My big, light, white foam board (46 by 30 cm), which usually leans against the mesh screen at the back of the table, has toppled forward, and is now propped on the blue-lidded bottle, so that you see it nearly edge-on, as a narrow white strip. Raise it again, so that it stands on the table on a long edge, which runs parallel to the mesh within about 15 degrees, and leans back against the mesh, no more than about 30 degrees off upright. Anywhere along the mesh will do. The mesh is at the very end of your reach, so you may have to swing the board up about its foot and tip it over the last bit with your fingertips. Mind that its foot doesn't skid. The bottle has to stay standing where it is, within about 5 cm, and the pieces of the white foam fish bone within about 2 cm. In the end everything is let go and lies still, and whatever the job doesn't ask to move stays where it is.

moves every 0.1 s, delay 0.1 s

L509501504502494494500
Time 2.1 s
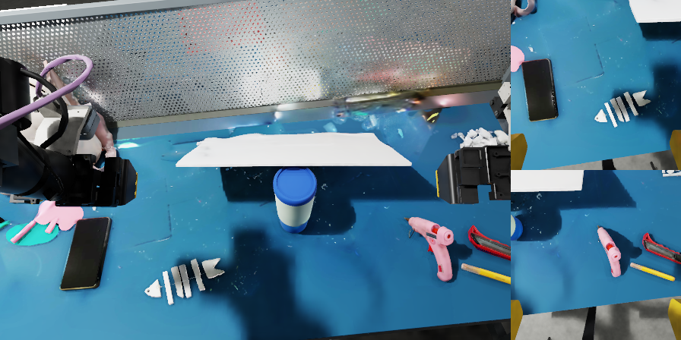C552 R570603318501588547600501496093 L435603324503589546600499495093

L519503507505488488500
L534506515509477479500
L546504522514469471500
L551500528518462466500
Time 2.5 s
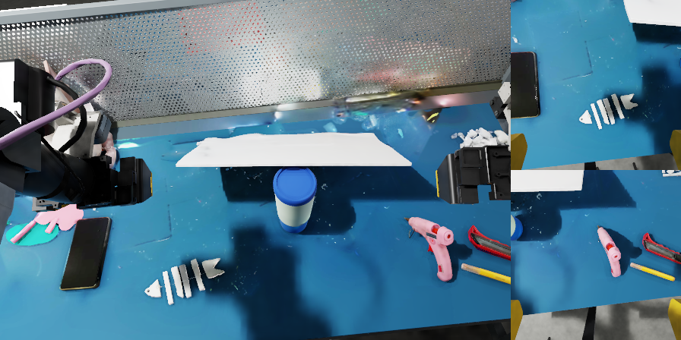C552 R570603318501588547600501496093 L442608325508589546599489505093

L550497534521457463500
L548499541521454462500
L546499545522452461500
L544500550523450460500
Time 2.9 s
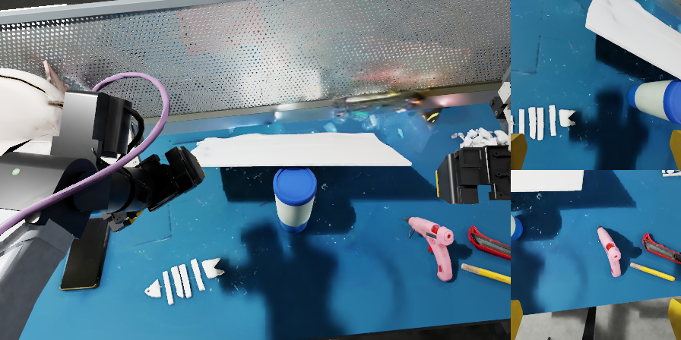C552 R570603318501588547600501496093 L461615331517581557584458534093

L543499553524449460500
L542500557525449459500
L542504560524449458500
L532504553521456463500
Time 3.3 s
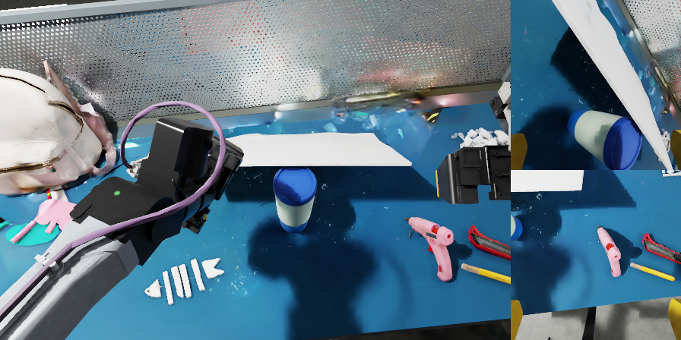C552 R570603318501588547600501496093 L478623342514568572548432555093

L523497544520462469500
L509486531517473478500
L501482520514482485500
L497483512511489491500
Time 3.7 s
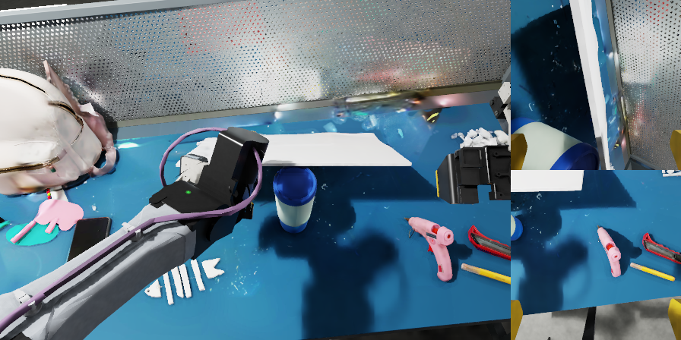C552 R570603318501588547600501496093 L487628352506558581512419557093

L497486508508492495500
L497490505506494497500
L497492504504496498500
L499494503503497499500
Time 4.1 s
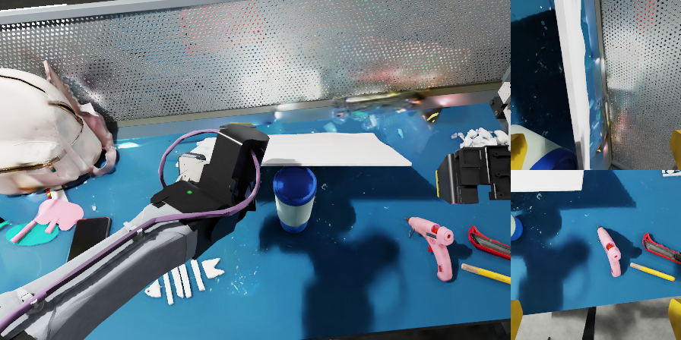C552 R570603318501588547600501496093 L486625354503553585503415553093

L500496502
L500498501
hold
hold
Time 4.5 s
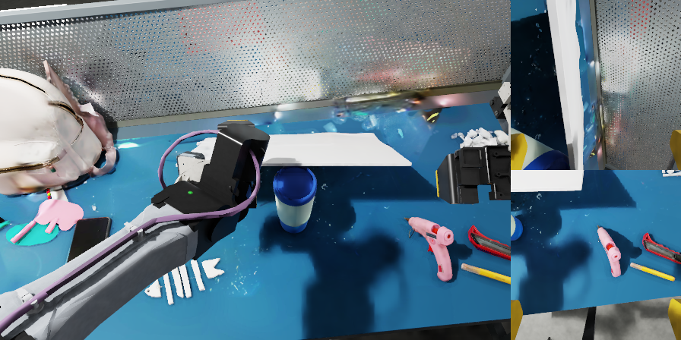C552 R570603318501588547600501496093 L486624355502551586501414551093

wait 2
L501509512
L500518524
L501521528
L500518535
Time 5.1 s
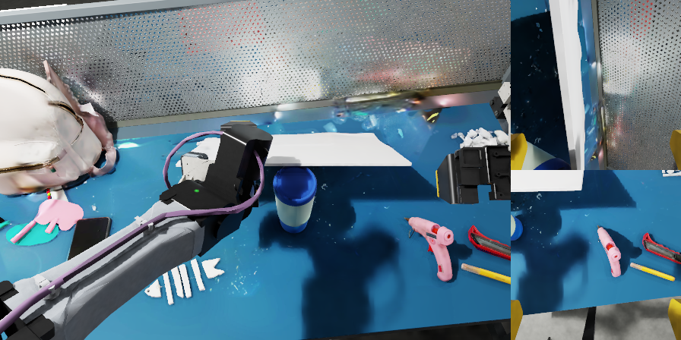C552 R570603318501588547600501496093 L486628358500552585502415552093

L503509539502503499500
L505500534504504498500
L507488528504505498500
L508480522504505498500
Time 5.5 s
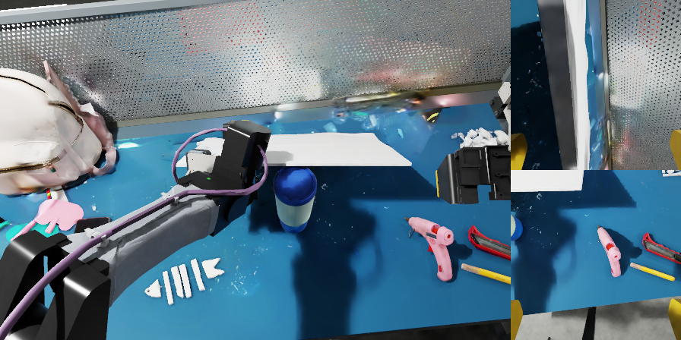C552 R570603318501588547600501496093 L485636367498554584501416554093

L515467527504505498500
L519463531504504499500
L526460536504504501500
L531460538503504502500
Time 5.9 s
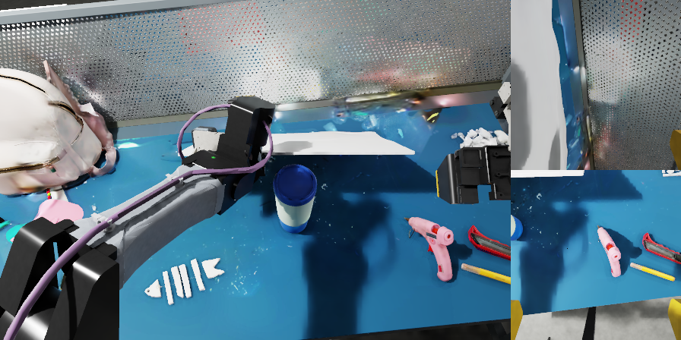C552 R570603318501588547600501496093 L490625376501547588498412547093

L528468533504503504500
L524476526504503505500
L518485521504502506500
L515485523505501506500
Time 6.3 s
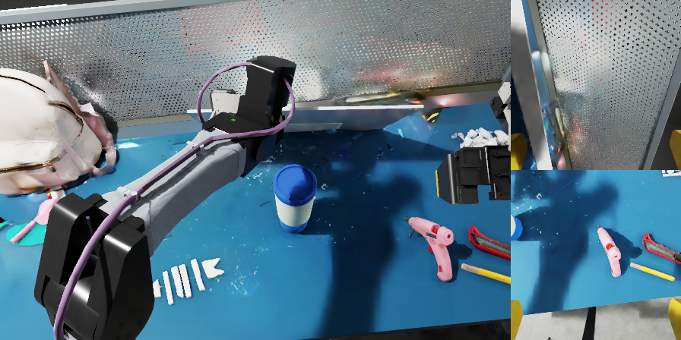C552 R570603318501588547600501496093 L500613387503539592497408539093

L512482529509501505500
L511477535513501504500
L510474538516501504500
L506474543518501503500
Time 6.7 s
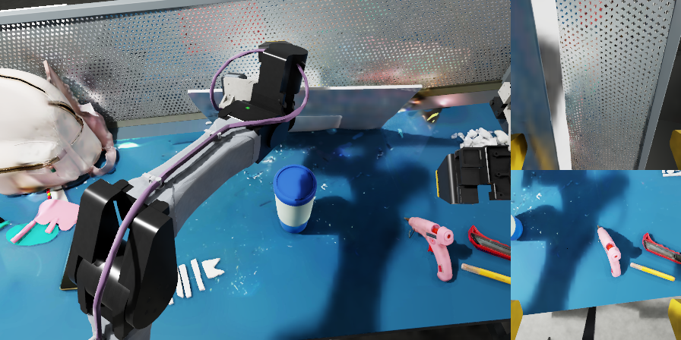C552 R570603318501588547600501496093 L504610396503531595499405532093

L502474546520501502500
L497476546520500502500
L494481545519500502500
L496485540516501502500
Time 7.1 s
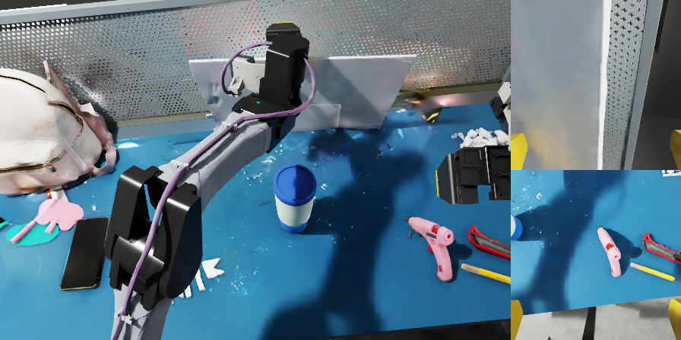C552 R570603318501588547600501496093 L507607408502516599499401516093

L498487534514502502500
L500488528512503502500
L501488520509503502500
L501490517507504502500
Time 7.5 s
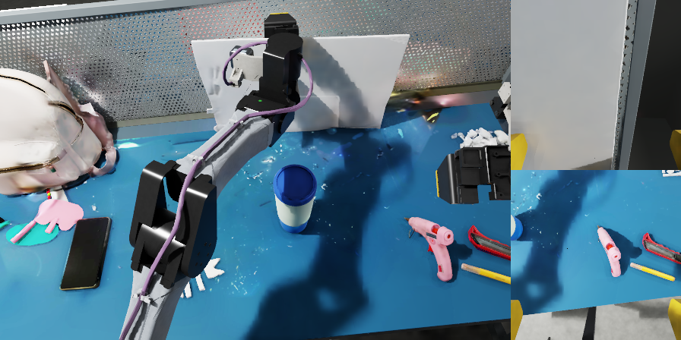C552 R570603318501588547600501496093 L506606418499505600499400505093

L501492516506504502500
L501494515505504502500
L501498515503504502500
L502501514502505503500
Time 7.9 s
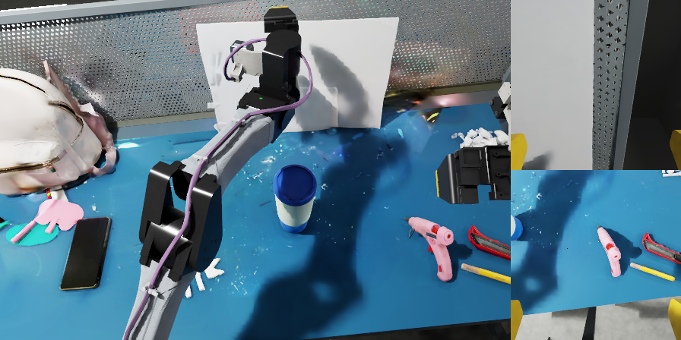C552 R570603318501588547600501496093 L506605422499500600498400500093

L502501514502505503500
L501503513501505504500
L501504511500504504500
L502505508499504504500
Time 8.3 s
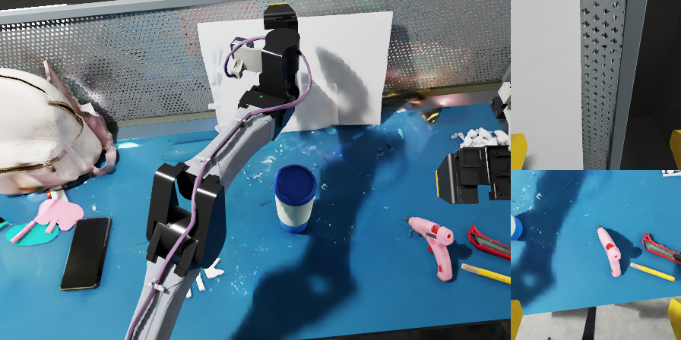C552 R570603318501588547600501496093 L506604425499497600497400497093

L502505506498504504500
L502506505498504504500
L502507505498504504500
L502507505498504504500
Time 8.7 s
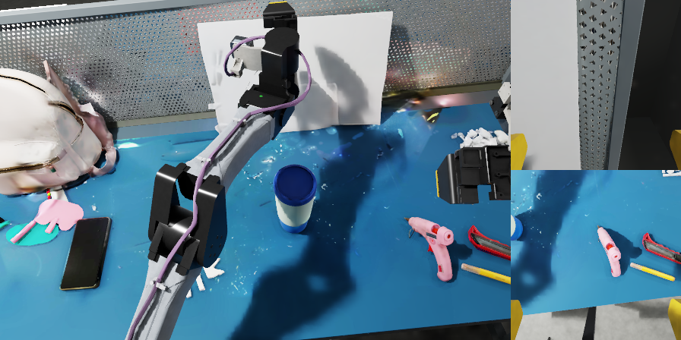C552 R570603318501588547600501496093 L506603425499496600497400496093

L501507505498504504500
L501506503498503503500
L501504502498502502500
L502501500
